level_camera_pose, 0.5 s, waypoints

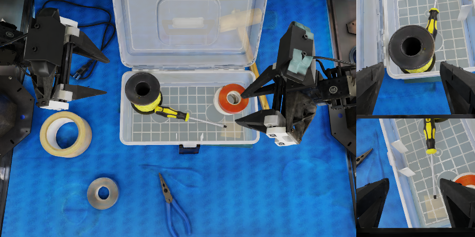R 128 481 121, -70 71 2, 27 25 93, 52. L -147 479 183, 72 70 2, -7 10 -99, 52. Camera 678, 0 98 20, 100 0 0
R532620280430571502527525593052 L463620296572570502493510401052

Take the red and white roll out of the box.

R529628282453587513556518581045 L464624296551584483477494403047
